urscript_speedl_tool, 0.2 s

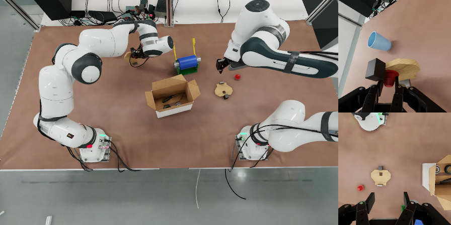R 298 722 466, 6 100 -5, -97 5 -24, 65. L -260 925 714, -74 63 23, 67 70 24, 29. Camera 1051, -1 95 30, 100 1 0

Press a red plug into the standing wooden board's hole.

speedl(in_tool([0.000, 0.000, 0.000, 0.00, 0.00, 0.00]), a=5) # right
rq_move(70) # right
speedl(in_tool([-0.017, 0.009, -0.011, 0.10, -0.07, -0.60]), a=5) # left
rq_move(255) # left
